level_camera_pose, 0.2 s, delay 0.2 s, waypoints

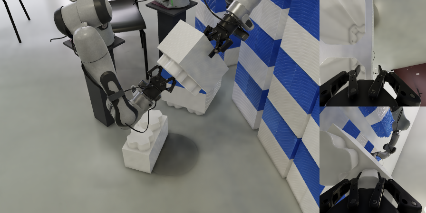R 26 770 1121, 67 -61 43, -74 -59 32, 55. L 165 680 1092, -65 65 -40, 56 5 -83, 64. Camera 1353, -2 67 75, 100 4 0
R507692530567439543426441532055 L541670523435565460556505417064

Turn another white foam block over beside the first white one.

R507693531567440543426441533015 L542670523436565460556504417064
